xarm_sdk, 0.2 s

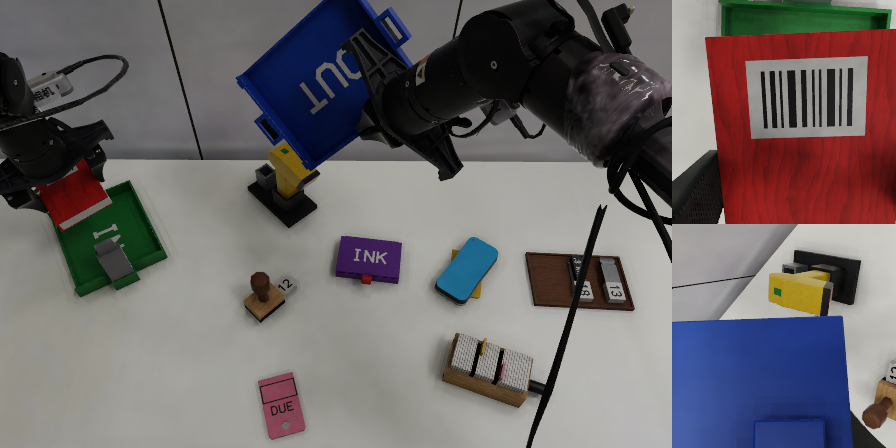R 429 -26 281, 48 40 -78, -50 -61 -62, 3. L 472 366 139, 24 7 -97, 57 -81 9, 72. Camera -2 20 688, 59 -1 -80, -2 -100 0
right.set_servo_cartesian([429.2, -26.0, 281.1, -141.9, -5.0, -43.7])
right.set_gripper_position(24)
left.set_servo_cartesian([472.1, 365.8, 139.0, 174.9, -13.6, 36.4])
left.set_gripper_position(608)

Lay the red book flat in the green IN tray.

right.set_servo_cartesian([429.1, -26.0, 281.0, -141.9, -4.9, -43.7])
right.set_gripper_position(0)
left.set_servo_cartesian([480.7, 367.2, 118.0, 176.4, -13.4, 34.0])
left.set_gripper_position(264)
